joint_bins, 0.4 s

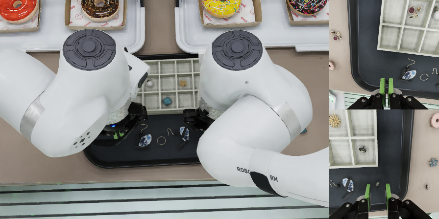R joints 17 -14 32 -152 10 140 42, 276 -102 33, -1 0 -100, -2 -100 0, 28. L joints -21 -19 -29 -151 -12 134 -51, 267 98 58, 0 0 -100, 19 -98 0, 5. Camera -3 3 866, 37 0 -93, -2 -100 -1

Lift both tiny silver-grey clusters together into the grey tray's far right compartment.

128 133 129 126 125 135 130 86 128 128 128 128 128 128 128 1
